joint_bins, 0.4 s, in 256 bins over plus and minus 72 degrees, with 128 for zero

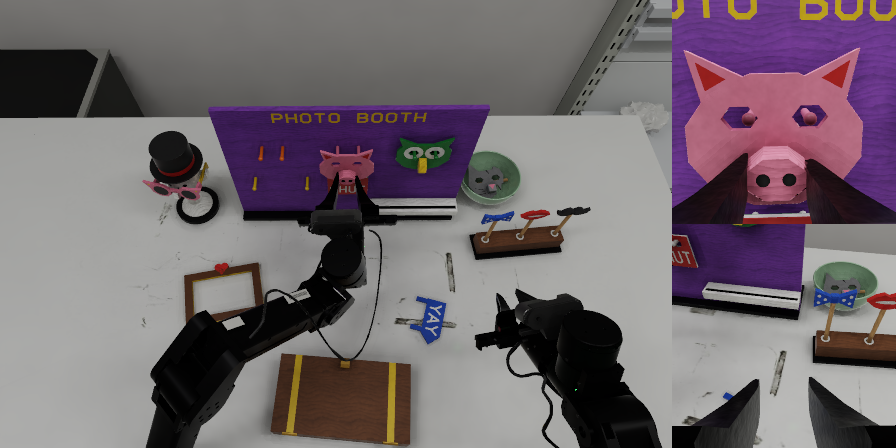R joints 10 47 52 -38 -3 -1, 268 -263 206, 85 16 -50, 19 -98 0, 29. L joints -46 119 80 55 -46 11, 486 -7 214, 99 0 16, 0 -100 2, 31. Camera 5 0 908, 49 1 -87, 1 -100 -1

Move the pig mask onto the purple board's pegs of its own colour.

128 128 128 128 128 128 86 127 128 128 128 127 128 0
